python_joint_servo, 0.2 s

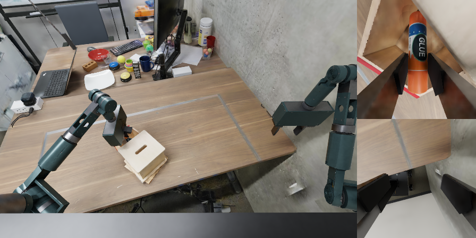R joints -69 72 100 -113 16 134 -3, 480 -427 226, 3 -3 -100, -1 -100 3, 80. L joints -109 -89 126 -96 -17 106 48, 517 246 107, 1 -9 -100, -100 -3 -1, 26. Torso joints 280. Base. Camera 106 -1 791, 61 0 -79, 0 -100 0
right.servo_j([-1.212, 1.259, 1.737, -1.968, 0.278, 2.331, -0.055])
right.gripper.move(0.080)
left.servo_j([-1.900, -1.548, 2.198, -1.676, -0.292, 1.858, 0.843])
left.gripper.move(0.026)
torso.move(0.280)
base.move(0.000, 0.000, 0.000)

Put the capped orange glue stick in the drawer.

left.servo_j([-1.881, -1.541, 2.173, -1.671, -0.312, 1.815, 0.867])
left.gripper.move(0.015)
